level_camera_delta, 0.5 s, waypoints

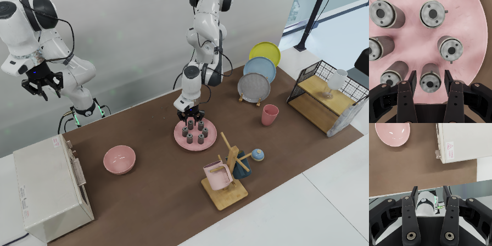R -508 690 691, 0 100 0, -94 0 -34, 44. L 31 1045 843, 0 100 -1, -100 0 4, 44. Camera 1100, 0 78 63, 100 0 0

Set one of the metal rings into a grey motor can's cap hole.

R500499500500500500499 L441455533502500500501
